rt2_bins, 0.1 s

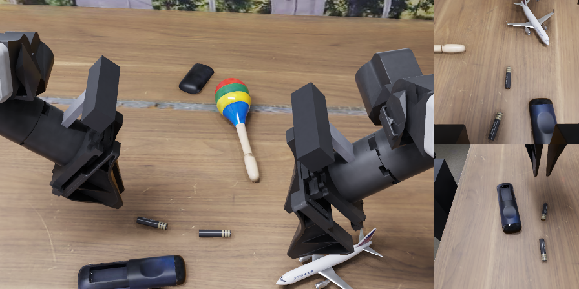R 286 -69 117, -4 76 -65, 100 3 -2, 62. L 343 159 91, 4 -74 -68, -99 -11 6, 22. Camera -121 1 704, 67 4 -74, 6 -100 0

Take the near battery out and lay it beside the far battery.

0 128 128 128 128 128 128 39 128 130 128 128 129 128 180
